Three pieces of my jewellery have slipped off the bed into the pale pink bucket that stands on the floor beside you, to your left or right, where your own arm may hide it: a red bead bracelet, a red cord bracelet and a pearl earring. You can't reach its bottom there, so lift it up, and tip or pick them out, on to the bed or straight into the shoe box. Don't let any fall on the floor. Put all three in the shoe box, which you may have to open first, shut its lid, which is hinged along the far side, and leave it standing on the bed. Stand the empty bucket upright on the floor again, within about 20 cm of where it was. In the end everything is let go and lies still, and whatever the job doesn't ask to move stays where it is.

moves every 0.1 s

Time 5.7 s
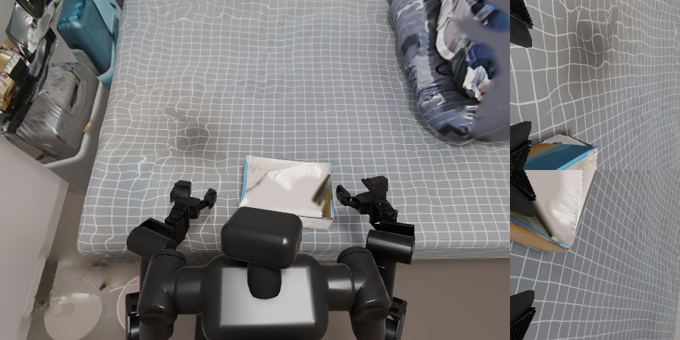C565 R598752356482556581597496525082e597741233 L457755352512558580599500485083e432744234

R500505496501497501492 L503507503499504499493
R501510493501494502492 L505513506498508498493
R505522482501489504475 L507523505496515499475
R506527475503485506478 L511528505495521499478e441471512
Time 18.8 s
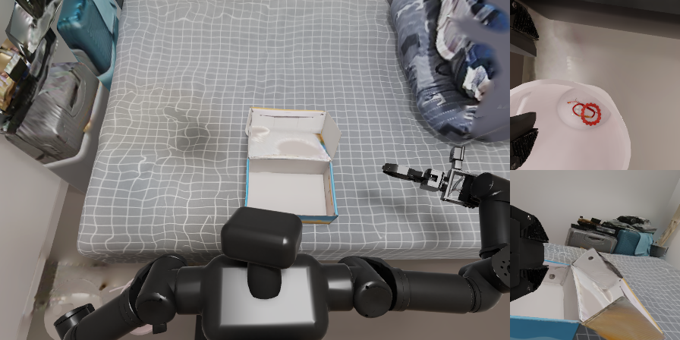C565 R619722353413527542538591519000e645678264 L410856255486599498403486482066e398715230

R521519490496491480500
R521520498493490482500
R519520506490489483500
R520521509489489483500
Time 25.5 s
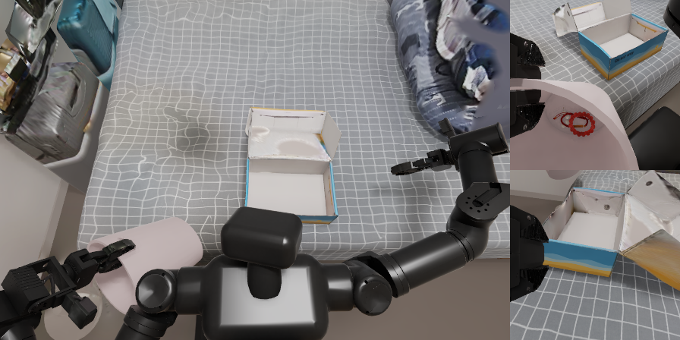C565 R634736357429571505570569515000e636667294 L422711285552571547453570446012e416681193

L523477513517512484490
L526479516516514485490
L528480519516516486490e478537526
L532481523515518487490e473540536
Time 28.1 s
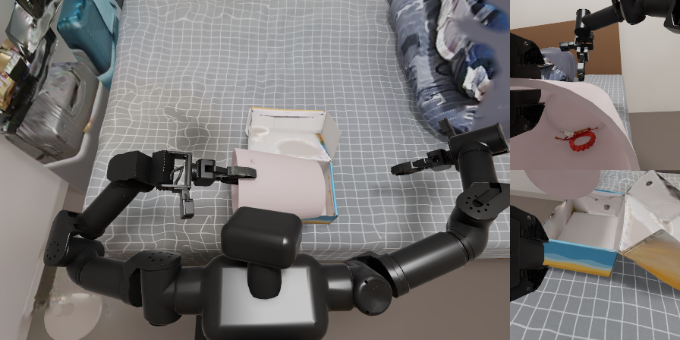C565 R634736357429571505570569515000e636667294 L508695334594534508465594507012e390702281

L501496499
L501497500
L501498500
hold
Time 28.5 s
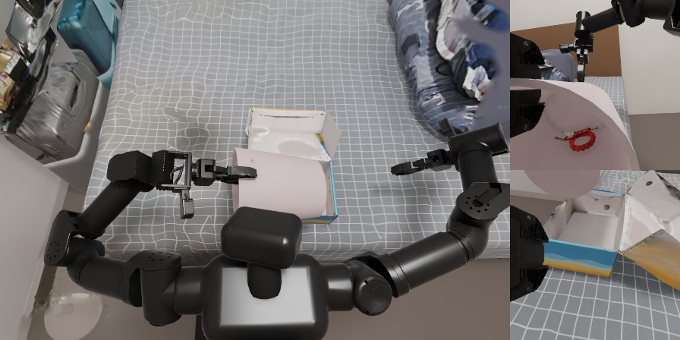C565 R634736357429571505570569515000e636667294 L508695334594533508466594507012e391703282

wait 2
L509499504
L517498508500499501490
L534500515499499500490
L548502519498500498490
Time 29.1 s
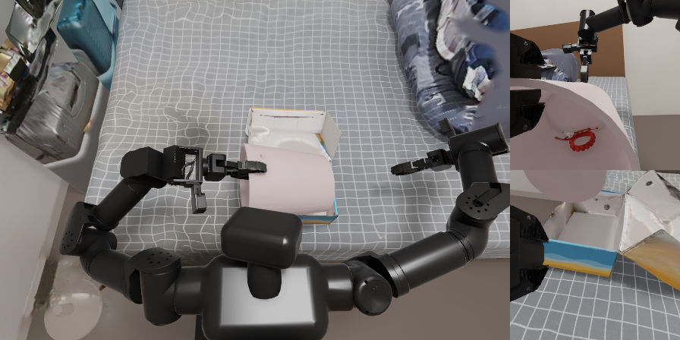C565 R634736357429571505570569515000e636667294 L518694339594533509467594506012e398709290

L554509520497501494490
L553516521496501492490
L549526522494500490490
L547530521494500488490
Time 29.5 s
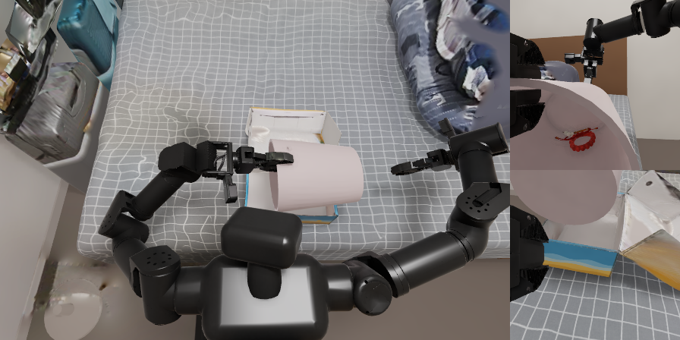C565 R634736357429571505570569515000e636667294 L536699348597522507478597501012e413719300

L540540518494498486490
L534544516495497484490
L520544510496496484490
L510539506498495484490
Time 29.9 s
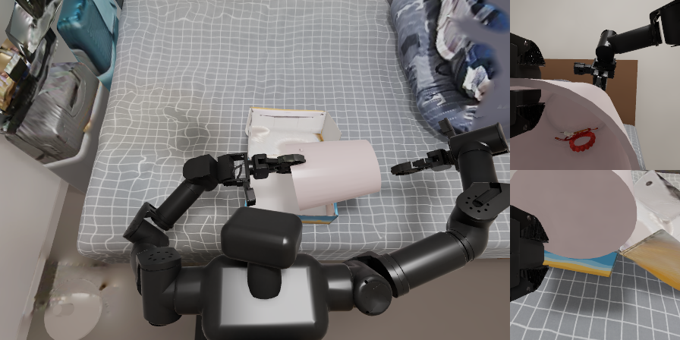C565 R634736357429571505570569515000e636667294 L550717356599496512504600496012e426733295

L501528502499495486490
L496520501499495488490
L491511499500496489490
L490508498500497491490
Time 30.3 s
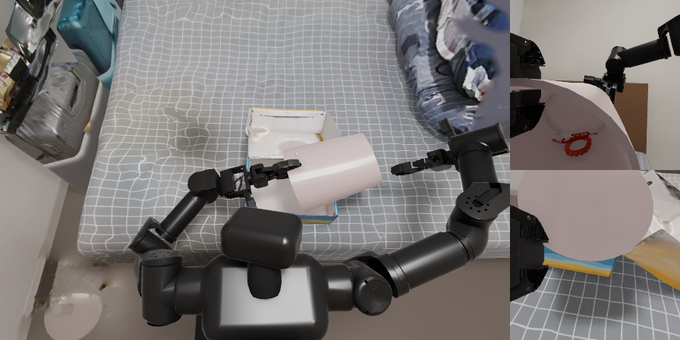C565 R634736357429571505570569515000e636667294 L547724357596479519522598497012e429739287

L488505496500497491490
L486504496500497491490
L484504494501497491490
L483505495501497491490
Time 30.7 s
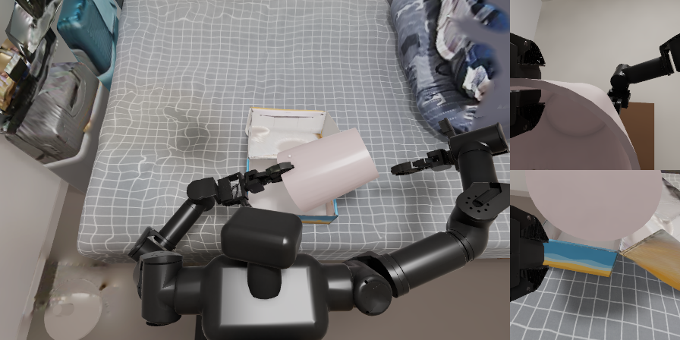C565 R634736357429571505570569515000e636667294 L542725356592468523533594499012e428741282

L483505494501497491490
L484506494501497492490
L488506494501497494490
L492505495501498496490
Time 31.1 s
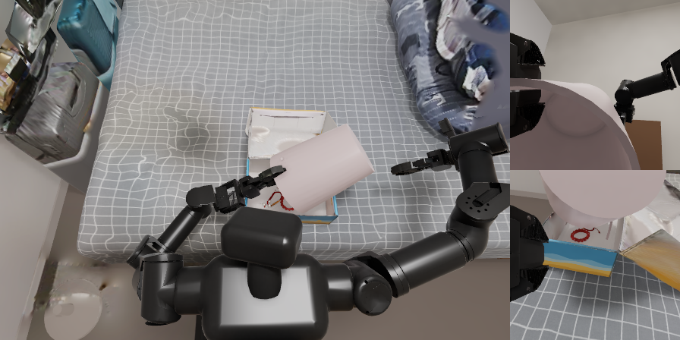C565 R634736357429571505570569515000e636667294 L535728354586456526545589503012e428742277

L496503496
L499501498
hold
L500499498
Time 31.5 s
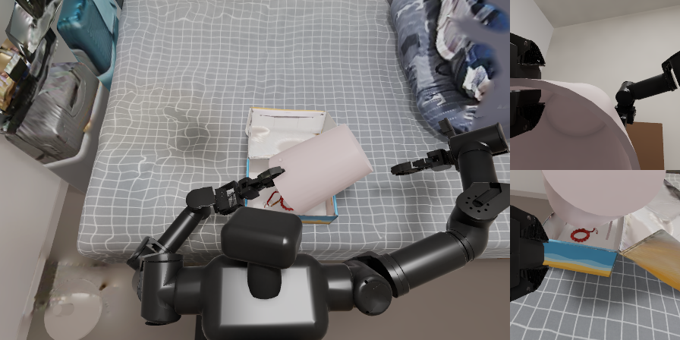C565 R634736357429571505570569515000e636667294 L535728354585455527546589504012e428742276

L500499498
L500499498
L501499498
L501499498
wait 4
L500493498499500502490
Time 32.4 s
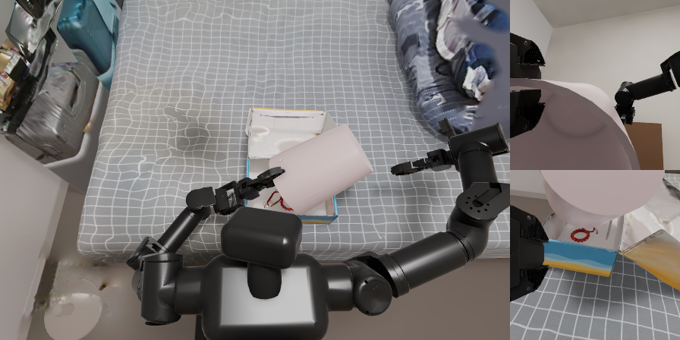C565 R634736357429571505570569515000e636667294 L535728353585455527546589504012e428742276

L501486497498501504490
L499467493497501508490
L499454489497502512490
L491442484497502514490
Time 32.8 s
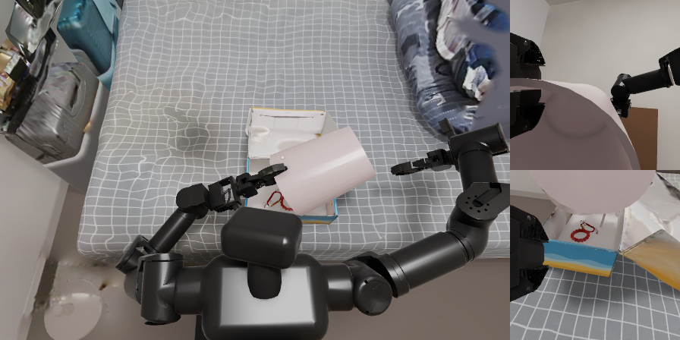C565 R634736357429571505570569515000e636667294 L535714350592471527531595497012e419738274

L486440484497501516490
L471442486498500515490
L460444486500501514490
L448455488502501513490
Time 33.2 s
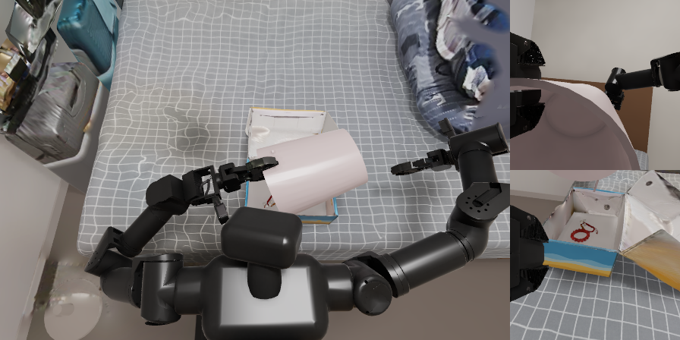C565 R634736357429571505570569515000e636667294 L525694343596490525512599492012e405728274

L441465489503501510490
L435481488504501508490
L432491488504501507490
L431501486502499508490e483472453
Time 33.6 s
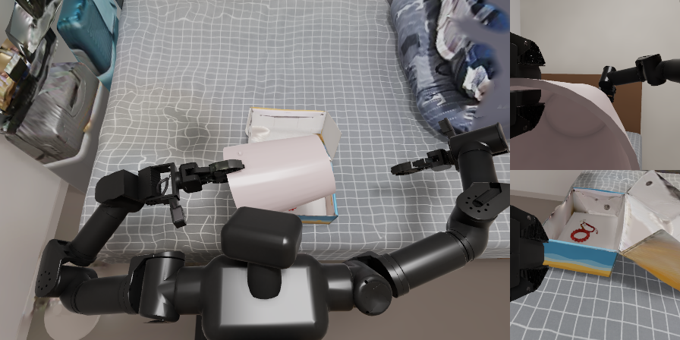C565 R634736357429571505570569515000e636667294 L497683334598501521500600498013e388707260

L431505484501497508490e498499451
L432510479499494507490
L433509477498491506490
L436512471497489509490
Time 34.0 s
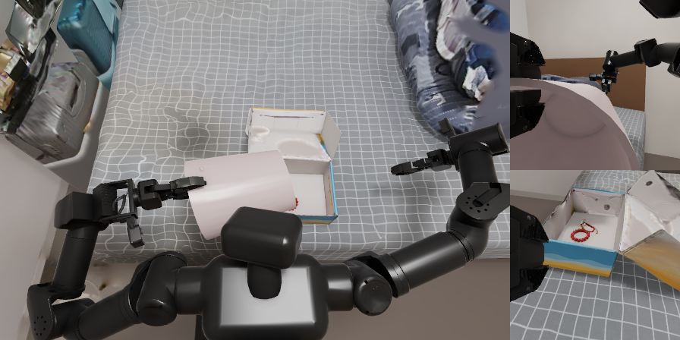C565 R634736357429571505570569515000e636667294 L471687322595513527487599496013e391709239

L438514468496488511490
L442519465493487514490
L445523463491486516490
L451529461489486518490
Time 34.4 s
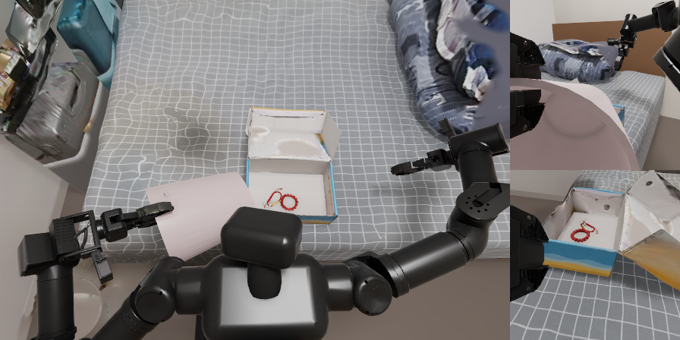C565 R634736357429571505570569515000e636667294 L449696306584536540468593483013e400705215

L455532461487486519490
L461535461484487520490
L466536462483488520490
L469538462483490520490
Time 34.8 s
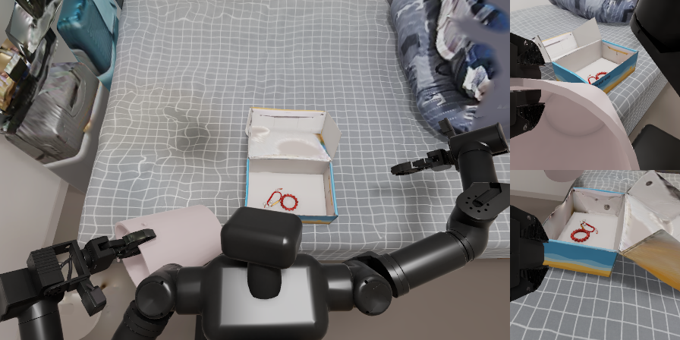C565 R634736357429571505570569515000e636667294 L434711290562567541449574457012e412694198

L470539463482491520490
L471543465481491520490e520468479
L471547466481492520490e518470483
L471555470481493520490
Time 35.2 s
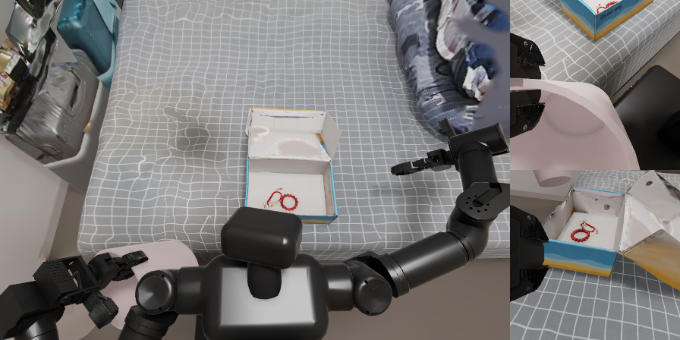C565 R634736357429571505570569515000e636667294 L423729276535590526437543435012e419684191

L471561476482494519490
L475564485484495515490e495505503
L477566491485496513490e488505508
L480568493486497511490
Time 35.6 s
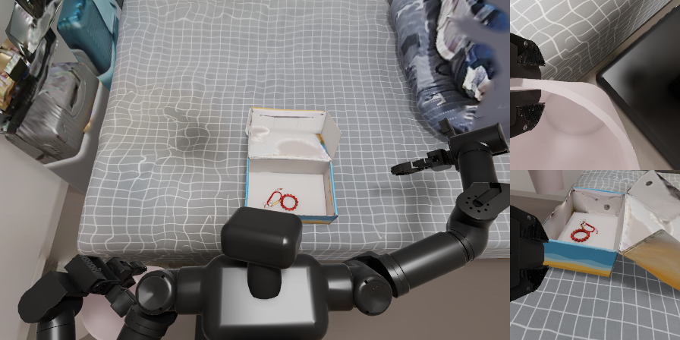C565 R634736357429571505570569515000e636667294 L413756271513599507436514425012e418688193

L482569496488497509490
L485569499490498507490
L484569499491498507490e482522521
L485570498493499506490e484520521
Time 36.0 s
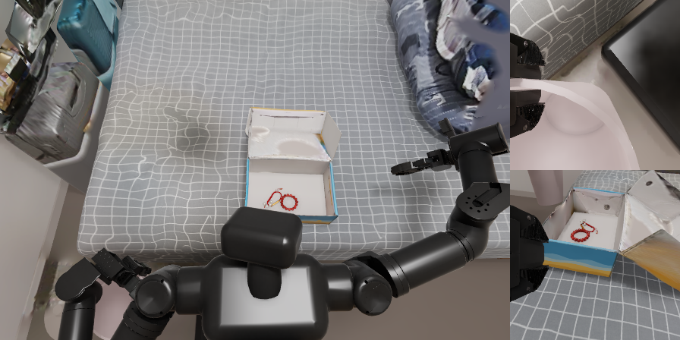C565 R634736357429571505570569515000e636667294 L408781272504600496438500422012e412697199

L485570495493500506490
L485571494494499505490
L486570496495500505490
L487570495496501505490
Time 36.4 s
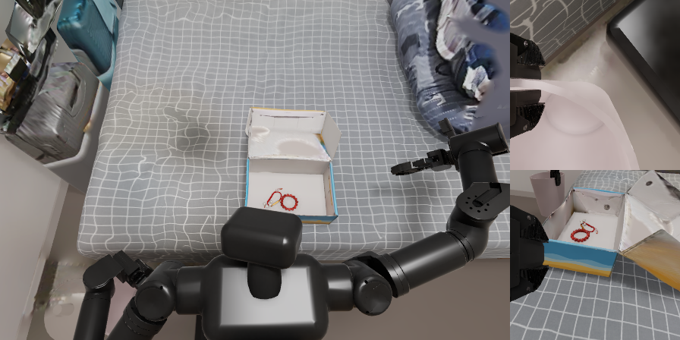C565 R634736357429571505570569515000e636667294 L403813271498600491438491422012e409710208

L487570495497501505490e493524526
L488571494497501504490e493523529
L488570492497502504490
L490570492497502503490
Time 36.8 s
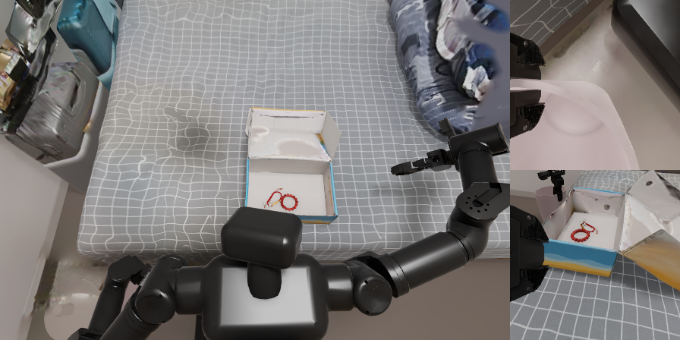C565 R634736357429571505570569515000e636667294 L400842271495599490437489423012e409721220

L492570494498502502490
L493564495498501502490
L494558495497500503490
L494539496497500503490e507518531
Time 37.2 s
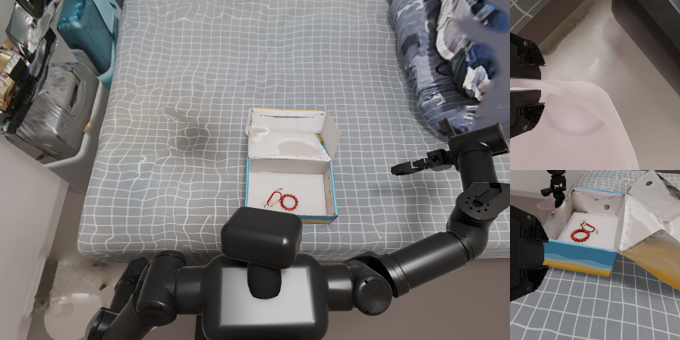C565 R634736357429571505570569515000e636667294 L400867271495599490436489424012e413733233

L494521496498501502490e502509521
L491508494498501502490
L488502492497501503490
L492501492497501503490
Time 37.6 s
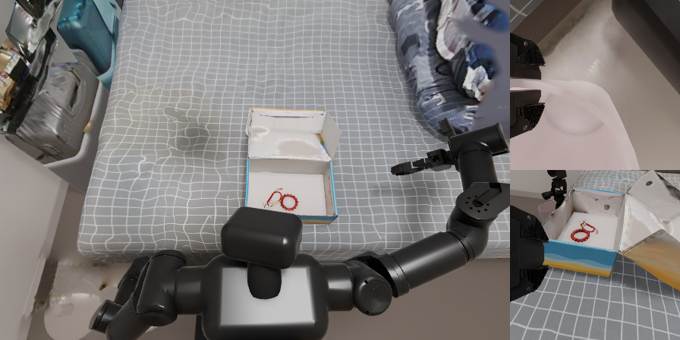C565 R634736357429571505570569515000e636667294 L401871272495599491436489424012e414735237

L492500492498500503490
L491500492498500503490
L492500492498500502490
L494500494
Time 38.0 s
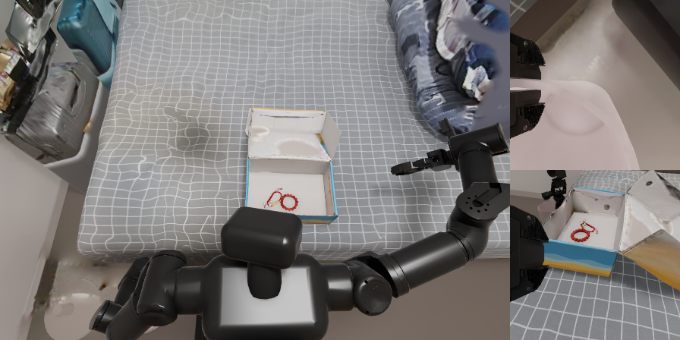C565 R634736357429571505570569515000e636667294 L399871270494599490436488424012e414735237

L496499497
L497500498
L498500499
hold
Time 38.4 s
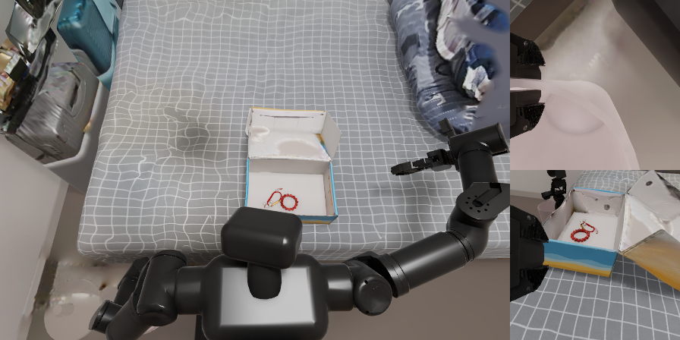C565 R634736357429571505570569515000e636667294 L399871270493599489436487424012e414735237

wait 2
L500506499498500502490
L501512499496500504490
L504514500497500502490
L506513502
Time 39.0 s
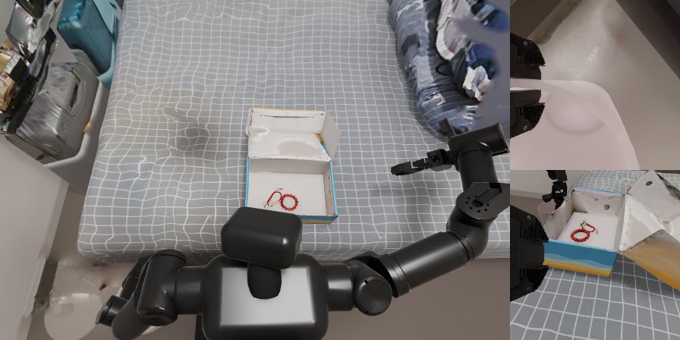C565 R634736357429571505570569515000e636667294 L399875269490598485437482425012e417738241

L502509501
L501505500
L502503500500500500534
L503502501500500500534
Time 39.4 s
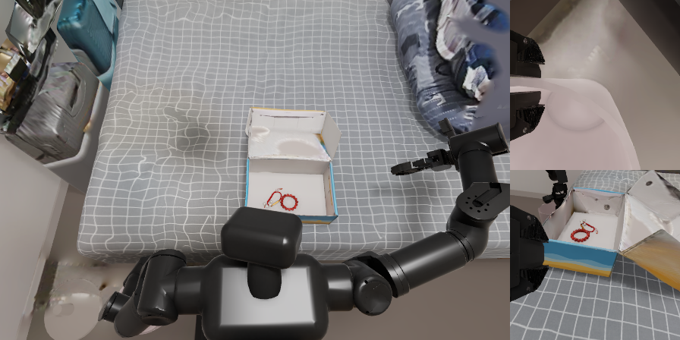C565 R634736357429571505570569515000e636667294 L398877269489598485437481425025e417739244

L504501501501500499528
L504501500501500499512
L504501499
L503501500
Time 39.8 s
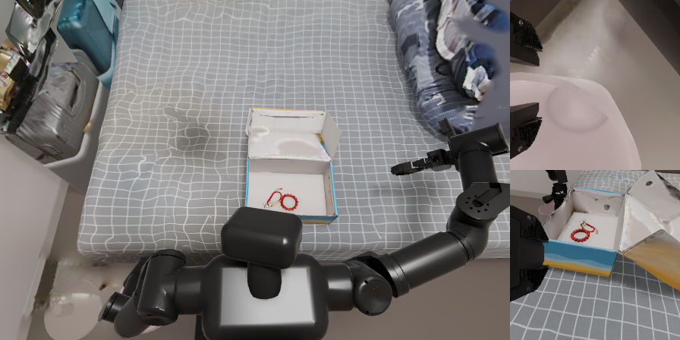C565 R634736357429571505570569515000e636667294 L398877269489598486436482425045e417739243

L503501500
L503501500
L503491500
L504482501
L502463505
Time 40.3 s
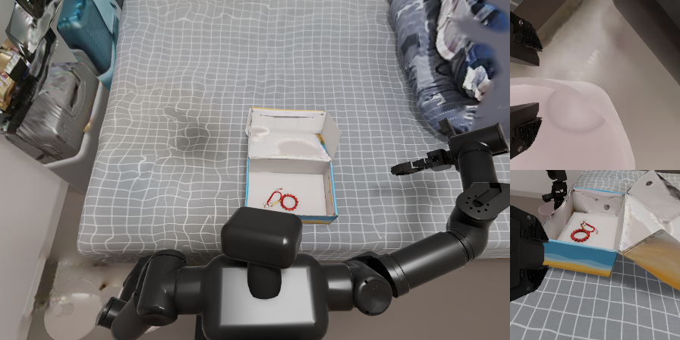C565 R634736357429571505570569515000e636667294 L400871270490598486437482425045e416736238

L502449508
L510440500501496497500
L520438489502492494500
L527438486502488491491e486458456
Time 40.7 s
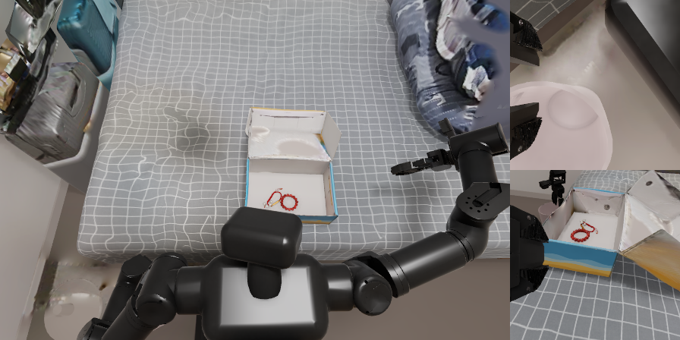C565 R634736357429571505570569515000e636667294 L408847270498599487443488419044e411725222

L530438491503486490491e490458461
L531439499503485489485
L534441504503484488489
L533444518503483488485
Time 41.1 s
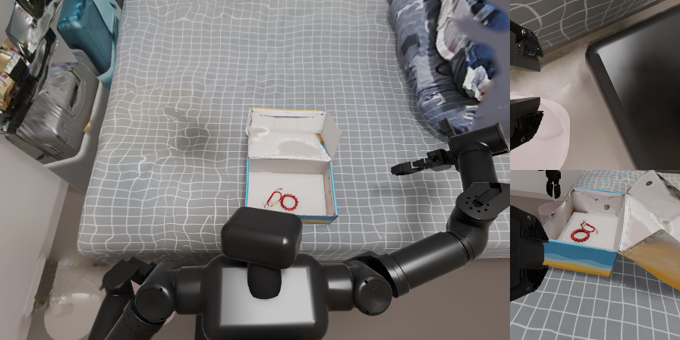C565 R634736357429571505570569515000e636667294 L420825271515599493459499409031e411713209

L533447526503482487489
L533451537503482487485e506499494
L533455541502483487490e504506501
L534460549503484486489
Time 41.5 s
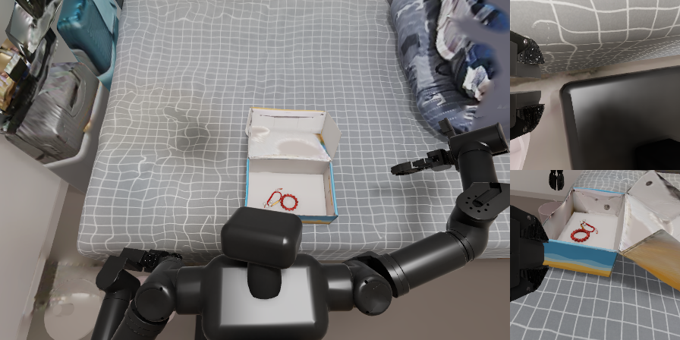C565 R634736357429571505570569515000e636667294 L436803287537593503488508401014e415714206

L533465554503483485493
L533471559503483484488
L533476563503484484492
L533480564502484485500e504532535
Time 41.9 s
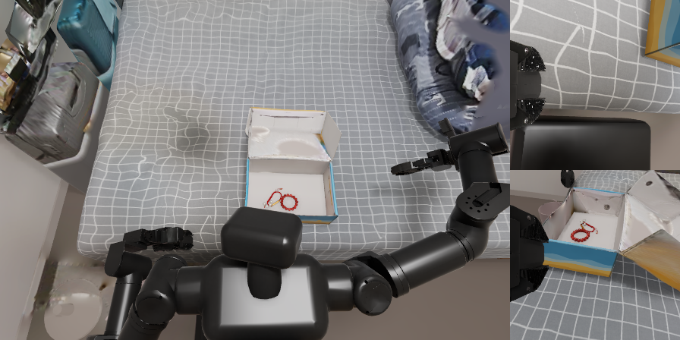C565 R634736357429571505570569515000e636667294 L448792311554583518516510402000e419727215

L532482565502484485500e505530538
L531484565502485485500
L531486566501485485500
L531487567500486485500
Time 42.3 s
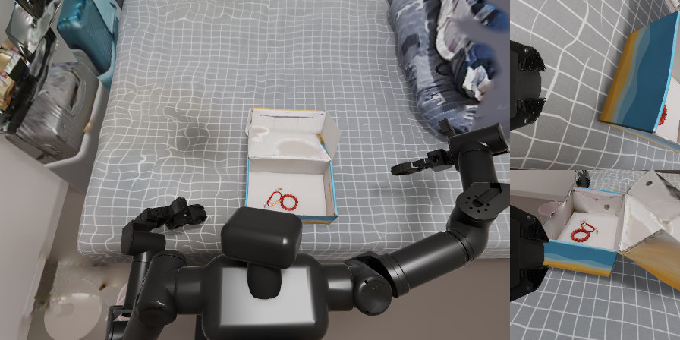C565 R634736357429571505570569515000e636667294 L460787337564570532540505409000e424739232

L531486567500487485500
L530487567500487486500e517519550
L531488567499486486500e517514550
L531489566498487487500
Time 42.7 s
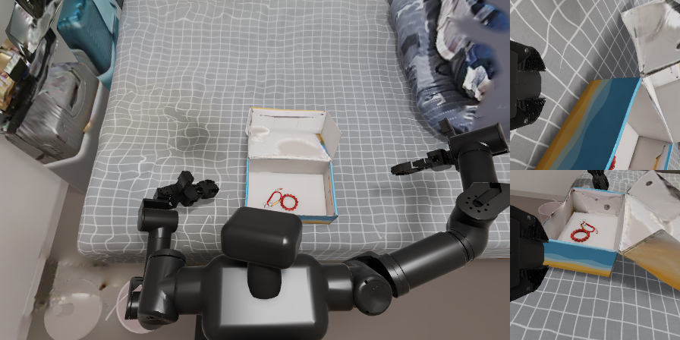C565 R634736357429571505570569515000e636667294 L471783364569557545558494419000e432746252

L533489565498488487500
L534490565498489488500
L535492564498489489500e518497551
L535495559498491491500e511492548
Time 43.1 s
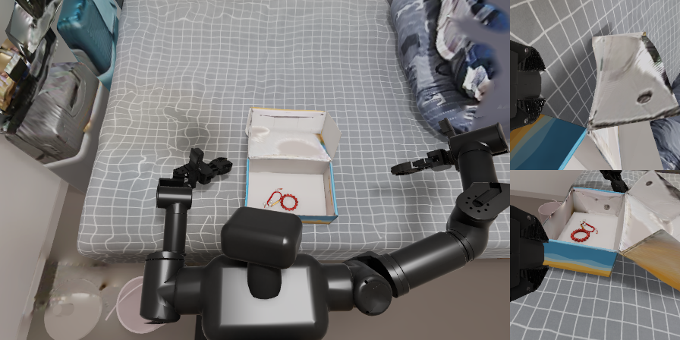C565 R634736357429571505570569515000e636667294 L484780391568547556570481431000e443748272

L533500551497494493500
L526501536498496495500
L518500523499498497500
L507501511e493495510
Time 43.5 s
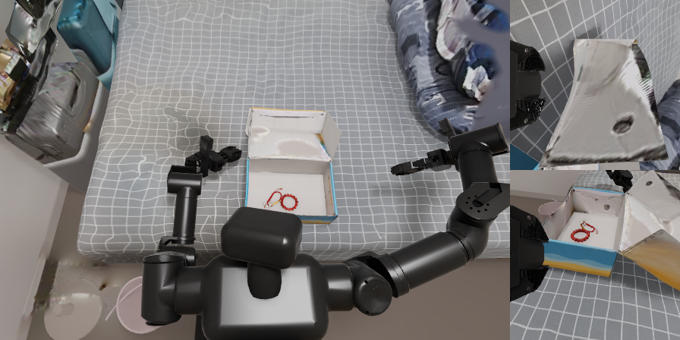C565 R634736357429571505570569515000e636667294 L493781404568544558572474435000e448745283

L503499504e489497503
hold
hold
hold
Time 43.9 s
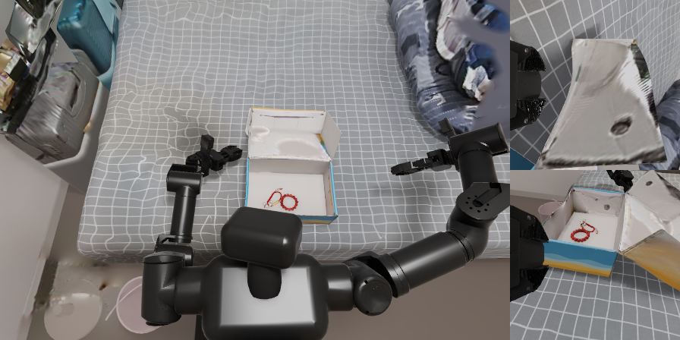C565 R634736357429571505570569515000e636667294 L493781404568545558572474435000e445745284

hold
hold
hold
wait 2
L504500502501503502500
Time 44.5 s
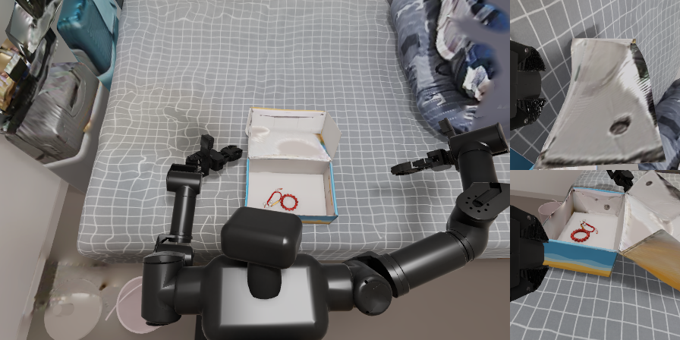C565 R634736357429571505570569515000e636667294 L493781404568545558571475435000e445744286

L508500504502507504500
L517507510500508504500
L523515516497508505500e497480536
L527518516496505503500e502480535
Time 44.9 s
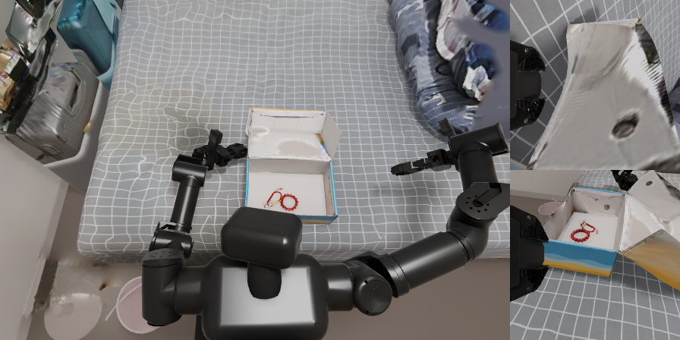C565 R634736357429571505570569515000e636667294 L500786409571549550566477428000e445739295

L523517516497502502500
L523515514499501500500
L523509514502501500500
L513498515512503501500e500492511
